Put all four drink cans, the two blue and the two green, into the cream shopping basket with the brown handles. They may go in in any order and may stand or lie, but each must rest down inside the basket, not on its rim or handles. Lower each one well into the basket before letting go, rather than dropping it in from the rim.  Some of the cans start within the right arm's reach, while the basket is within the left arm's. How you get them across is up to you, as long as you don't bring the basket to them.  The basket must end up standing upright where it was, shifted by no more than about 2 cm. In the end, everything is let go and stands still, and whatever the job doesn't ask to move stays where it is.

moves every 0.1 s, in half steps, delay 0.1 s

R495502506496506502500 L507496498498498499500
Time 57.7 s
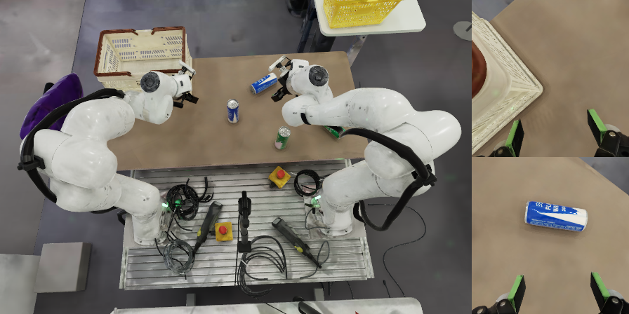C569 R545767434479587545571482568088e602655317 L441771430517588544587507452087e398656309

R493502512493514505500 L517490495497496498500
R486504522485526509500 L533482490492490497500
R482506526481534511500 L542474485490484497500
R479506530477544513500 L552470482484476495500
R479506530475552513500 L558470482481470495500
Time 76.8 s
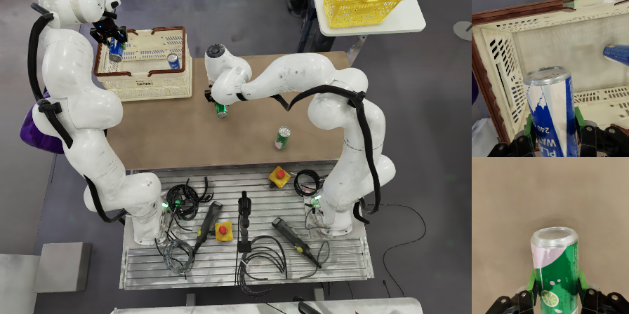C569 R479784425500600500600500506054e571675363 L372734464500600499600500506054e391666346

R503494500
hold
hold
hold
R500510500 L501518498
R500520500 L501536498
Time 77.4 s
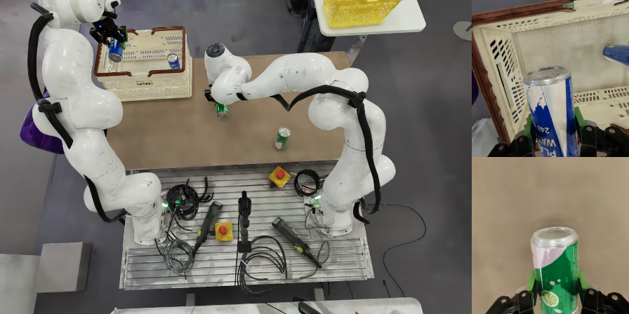C569 R479783425501600500600499506054e571675363 L372734464500600499600500506054e391666347

R499530502 L503574500
R498534503 L502596501
R497526500 L501624498
R497518500 L500634500
R496510502 L500636500
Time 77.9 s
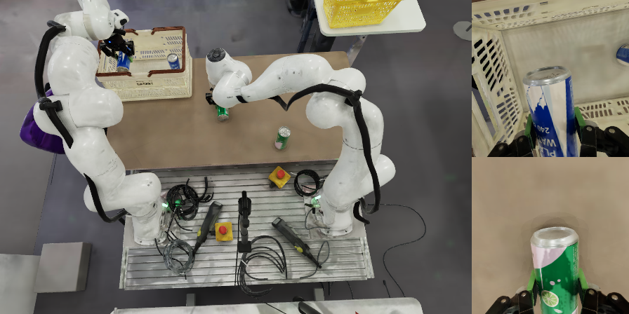C569 R480790425501600499600499506054e570677364 L372757464501600499600500505054e391667349

R498510503 L499630502
R498508503 L499604502
R499504502 L500584500
L500550500
L500536500
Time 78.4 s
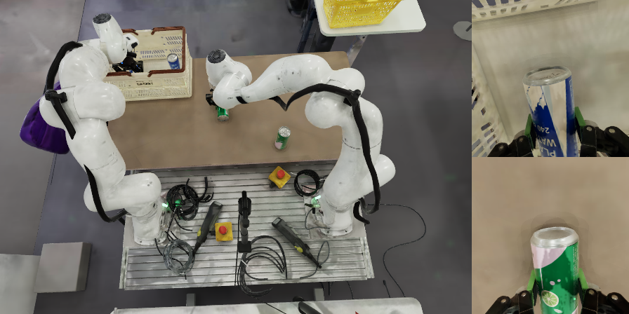C569 R480791425501600499600499506054e570677365 L372785464501600499600499505054e390672356

L497520500
L498514499
L500506497
hold
hold
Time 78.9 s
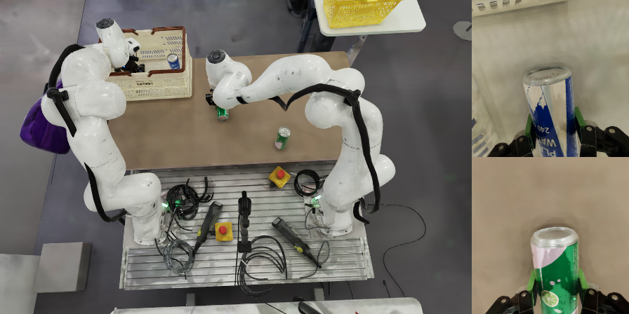C569 R479791425501600500600499506054e570677365 L372790464501600499600499505054e389673358

hold
R500500500500502500534 L498500499502498501534
R500500500500502500534 L498500499502500501534
R500500500500500500534 L498500499500500500534
R500502500500500500527 L501502498500500500526
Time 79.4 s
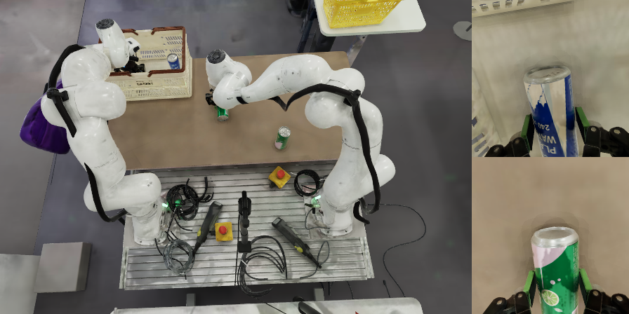C569 R479791425500600500600500505065e570677364 L372789464500600500600500506065e390672357

R504488498500500500518 L507486498500500500518
R508470499500500500509 L512468497500500500509
R530442498 L523428490
R549428495 L528406487
R583428491 L541382484
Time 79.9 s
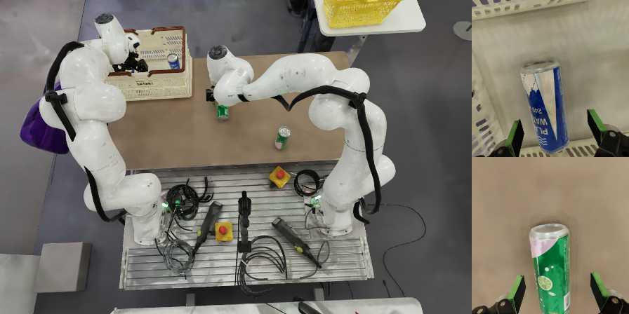C569 R483783426501600501600499505088e573673360 L375780463500600500600500506088e391670353

R604434487 L548376481
R622450487 L563380475
R623462490 L573388471
R624476488 L593408466
R624478491 L602420463
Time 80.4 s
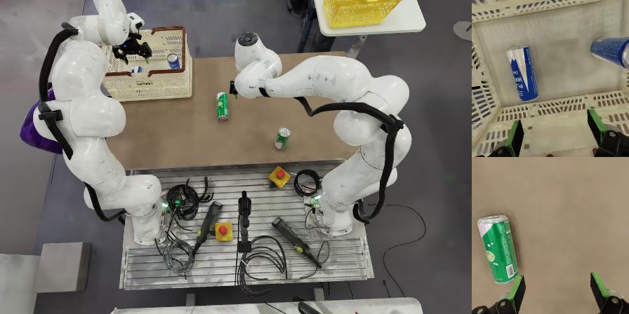C569 R511769424501600500600499505088e587660342 L391749457500600500600500506088e396662339

R625476489 L617444457
R625476489 L623460454
R625478489 L627478452
R627478490 L627482452
R625476489 L627488452
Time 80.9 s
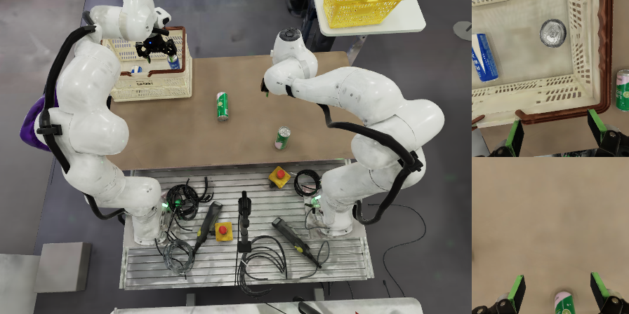C569 R544762423501600500600499505088e596655322 L422736446500600500600500505088e401659329

R625476489 L628488453
R625476489 L625506454
R624478491 L625520454
R627478490 L615552458
R626476492 L607570464
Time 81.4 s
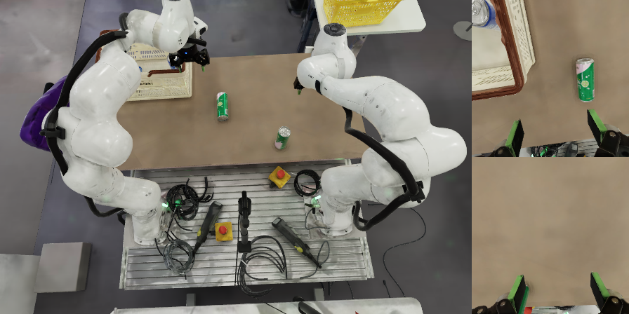C569 R577756421500600500600500505088e601656308 L456738434500600500600500505088e406659326

R626476492 L585598473
R626476492 L576610478
R611480491 L556610483
R597480493 L544602489
R564486497 L525570494
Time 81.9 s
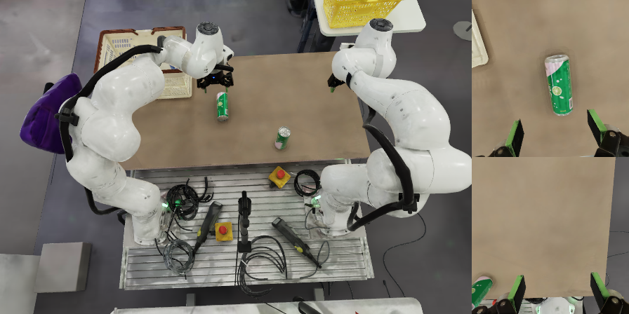C569 R611750419500600501600500505088e604657301 L477766426500600499600500506088e411661333

R545490497 L519548495
R517498498 L508518499
R507498498 L503504500
R500500500
hold
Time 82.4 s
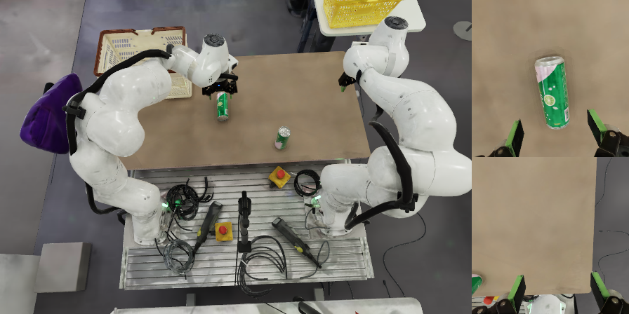C569 R616748419500600500600500505088e604657301 L479772426500600500600500506088e413663337

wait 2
L502514501
L502528501
L506556502
L507574501
L507570501
L504558501
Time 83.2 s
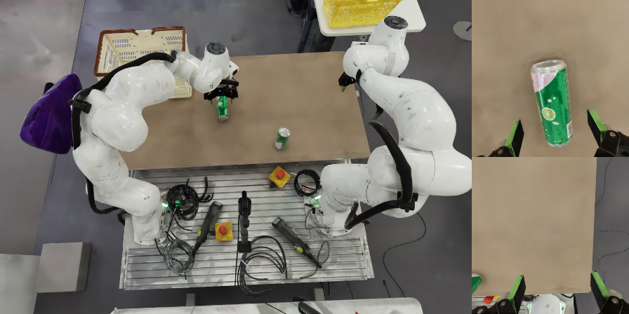C569 R616748419500600500600500505088e604657301 L480783425500600499600500506088e414664341

L500534503
L499526502
L502518501
L502512501
L502506501
